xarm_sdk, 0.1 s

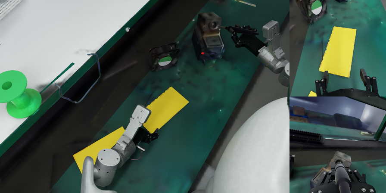R 258 -512 232, 93 -37 -3, -34 -89 29, 20. L 340 -34 107, 5 -81 -59, -100 -6 0, 70. Camera 173 215 867, 28 -40 -87, -82 -57 0
right.set_servo_cartesian([257.6, -511.8, 232.3, 95.4, -72.9, 63.3])
right.set_gripper_position(240)
left.set_servo_cartesian([339.7, -34.1, 106.9, -179.8, -54.0, -86.9])
left.set_gripper_position(844)

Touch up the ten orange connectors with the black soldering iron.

right.set_servo_cartesian([262.2, -514.6, 229.5, 95.3, -72.9, 63.4])
right.set_gripper_position(0)
left.set_servo_cartesian([339.8, -34.2, 106.9, -179.7, -54.0, -86.9])
left.set_gripper_position(850)
